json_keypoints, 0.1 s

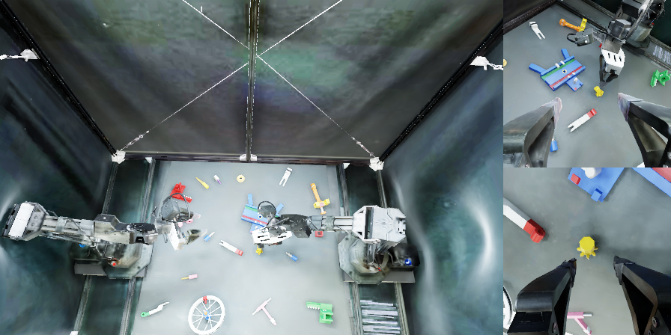R 33 -71 58, -13 25 -96, 23 -93 -27, 36. L 57 154 266, 29 -85 -44, -84 -45 31, 60. Camera -202 5 1269, 43 -2 -90, 2 -100 3
{"right": {"points": [48.2, -101.2, 172.9, 26.3, -45.0, 65.4, 39.1, -97.4, 50.0]}, "left": {"points": [22.3, 256.2, 319.2, 24.0, 136.3, 278.9, 90.9, 172.3, 254.0]}}

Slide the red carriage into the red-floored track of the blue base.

{"right": {"points": [48.7, -100.3, 178.1, 27.2, -42.0, 71.6, 40.0, -95.0, 55.2]}, "left": {"points": [38.4, 262.2, 362.9, 49.5, 146.1, 316.7, 106.9, 184.6, 292.0]}}
